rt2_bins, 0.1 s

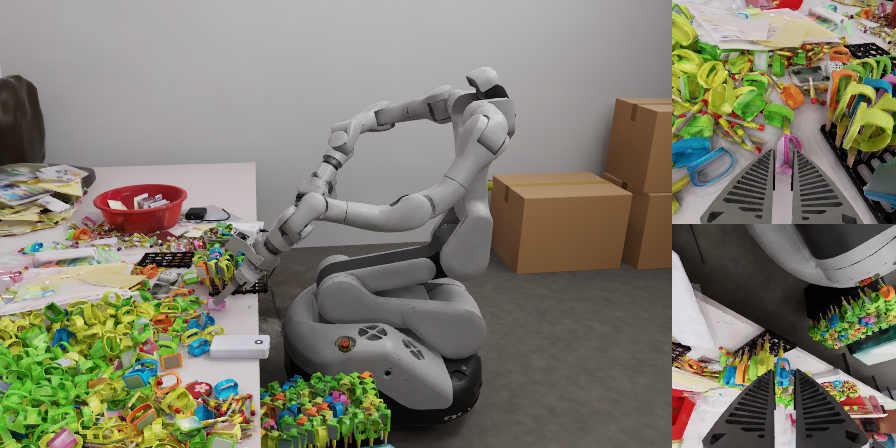R 300 46 154, 49 59 -64, -77 64 0, 26. L 506 292 36, 64 -21 -74, -30 -95 1, 23. Base. Camera 258 1865 829, -5 -94 -34, -100 5 0

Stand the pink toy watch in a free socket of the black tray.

0 128 128 128 128 128 128 200 128 128 128 128 128 128 217 128 128 128
